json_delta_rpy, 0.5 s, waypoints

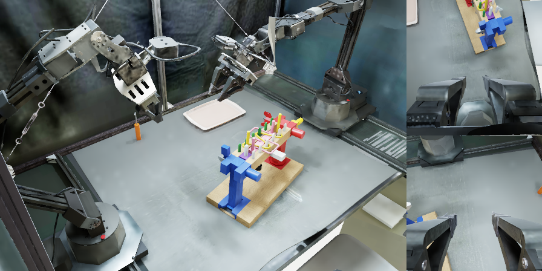R 86 24 251, 10 76 -64, 98 -18 -5, 40. L -17 284 341, -5 -46 -89, -99 14 -1, 22. Camera -573 586 755, 63 -49 -60, -62 -79 0

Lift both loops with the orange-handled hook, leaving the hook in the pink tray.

{"right": {"position": {"x": 6.7, "y": 3.3, "z": 9.5}, "rotation": {"roll": 2.2, "pitch": -0.3, "yaw": -0.8}, "grip": 0.64}, "left": {"position": {"x": 1.0, "y": 0.4, "z": -8.0}, "rotation": {"roll": 0.8, "pitch": 0.0, "yaw": 1.2}, "grip": 0.37}}
